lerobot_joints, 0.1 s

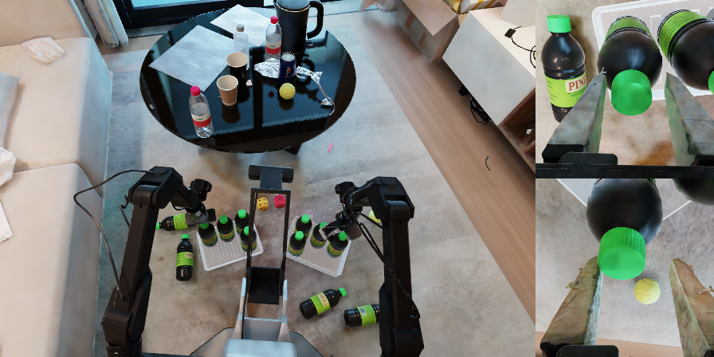R joints 9 106 -82 14 -13 -114, 392 -297 185, 2 -8 -100, 88 48 -2, 48. L joints -13 106 -73 -2 12 -20, 392 251 186, 12 1 -99, 25 -97 2, 47. Camera -80 -4 1309, 53 2 -85, 6 -100 2
{"right_j1.pos": 8.9, "right_j2.pos": 106.2, "right_j3.pos": -82.4, "right_j4.pos": 13.9, "right_j5.pos": -12.7, "right_j6.pos": -113.8, "right_grip.pos": 48, "left_j1.pos": -13.2, "left_j2.pos": 105.8, "left_j3.pos": -72.9, "left_j4.pos": -1.8, "left_j5.pos": 12.1, "left_j6.pos": -20.5, "left_grip.pos": 47}

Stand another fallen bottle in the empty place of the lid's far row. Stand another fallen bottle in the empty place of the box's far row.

{"right_j1.pos": 9.1, "right_j2.pos": 104.2, "right_j3.pos": -82.3, "right_j4.pos": 16.6, "right_j5.pos": -12.9, "right_j6.pos": -113.4, "right_grip.pos": 48, "left_j1.pos": -13.4, "left_j2.pos": 104.2, "left_j3.pos": -72.3, "left_j4.pos": 0.4, "left_j5.pos": 12.4, "left_j6.pos": -20.9, "left_grip.pos": 48}
